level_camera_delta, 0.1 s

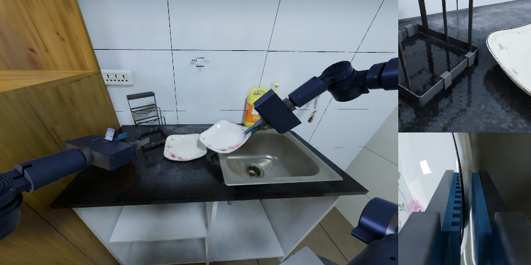R 204 284 467, -63 76 14, 77 64 -3, 5. L -227 273 401, 32 27 91, 94 -1 -33, 92. Base. Head -23 31. Camera 572, 1 52 85, 100 -1 0

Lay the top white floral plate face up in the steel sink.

R557503490500501495495 L500500500500500500500 B500500500 E500500
